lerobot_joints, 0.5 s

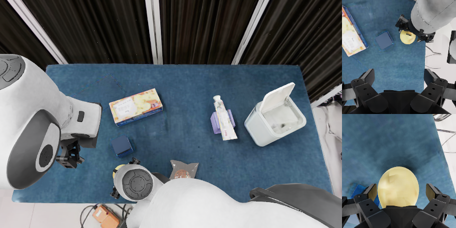R joints 47 21 8 -147 -6 187 131, 280 188 50, 14 30 -94, -90 44 1, 84. L joints 1 -39 -1 -153 1 112 44, 333 249 317, -2 2 -100, -100 -1 2, 85. Camera 195 14 882, 38 2 -92, 5 -100 1
{"right_j1.pos": 46.7, "right_j2.pos": 21.2, "right_j3.pos": 8.2, "right_j4.pos": -146.7, "right_j5.pos": -6.2, "right_j6.pos": 187.0, "right_j7.pos": 131.1, "right_grip.pos": 99, "left_j1.pos": 0.6, "left_j2.pos": -39.4, "left_j3.pos": -1.1, "left_j4.pos": -152.5, "left_j5.pos": 0.6, "left_j6.pos": 112.2, "left_j7.pos": 44.0, "left_grip.pos": 100}

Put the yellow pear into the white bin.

{"right_j1.pos": 45.0, "right_j2.pos": 20.8, "right_j3.pos": 9.1, "right_j4.pos": -146.8, "right_j5.pos": -6.7, "right_j6.pos": 187.0, "right_j7.pos": 130.9, "right_grip.pos": 32, "left_j1.pos": 0.6, "left_j2.pos": -39.4, "left_j3.pos": -1.1, "left_j4.pos": -152.5, "left_j5.pos": 0.6, "left_j6.pos": 112.2, "left_j7.pos": 44.0, "left_grip.pos": 100}
